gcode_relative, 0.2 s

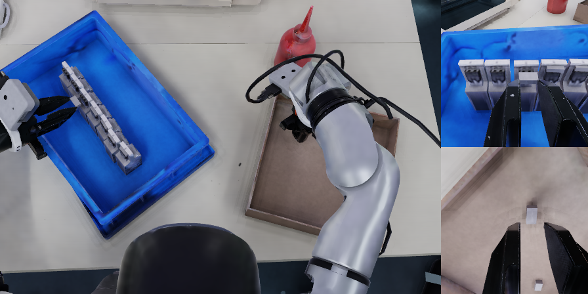R 328 -197 30, -1 -1 -100, 57 -82 0, 20. L 346 181 87, 57 -75 -34, -80 -60 -1, 15. Camera -1 0 861, 34 -6 -94, -1 -100 6

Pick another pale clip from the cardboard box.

T1 G91 G1 X0.3 Y0.7 Z-2.6 A0.0 B0.0 C0.0 S19.5
T2 G91 G1 X0.0 Y0.0 Z0.0 A0.0 B0.0 C0.0 S0.0
